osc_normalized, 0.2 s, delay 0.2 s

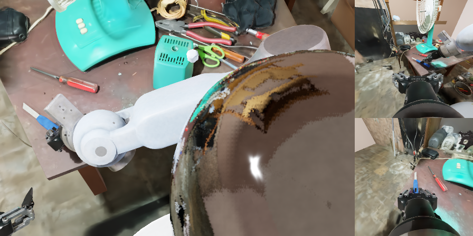R 452 247 28, 50 40 -76, 63 -78 0, 21. L 304 337 121, 80 -21 -56, -24 -97 1, 103. Camera -3 73 951, 40 -10 -91, -25 -97 0

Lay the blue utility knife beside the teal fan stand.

[-0.011, 0.006, -0.030, -0.002, -0.003, -0.010, 1.00, 0.000, 0.000, 0.000, 0.000, 0.000, 0.000, -1.00]
